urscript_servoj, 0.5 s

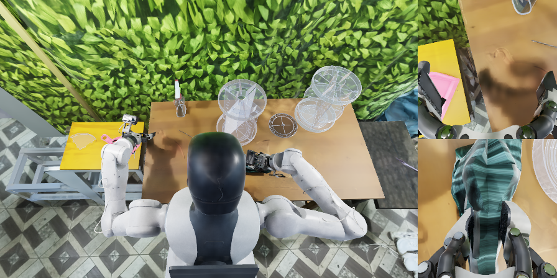R joints -121 -16 124 -136 -23 -38 49, 305 -209 70, 30 59 -75, 95 -27 17, 33. L joints 79 -54 -111 -124 36 -4 -75, 461 340 151, 78 -24 -58, -26 -96 4, 121. Camera -137 7 1208, 46 0 -89, -2 -100 -1
servoj([-2.1042, -0.2725, 2.1622, -2.3686, -0.3942, -0.6638, 0.8561]) # right
rq_move(185) # right
servoj([1.3864, -0.9399, -1.9313, -2.1658, 0.6315, -0.0729, -1.3090]) # left
rq_move(0) # left

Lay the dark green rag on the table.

servoj([-2.1103, -0.2725, 2.1571, -2.3649, -0.3969, -0.6684, 0.8620]) # right
rq_move(83) # right
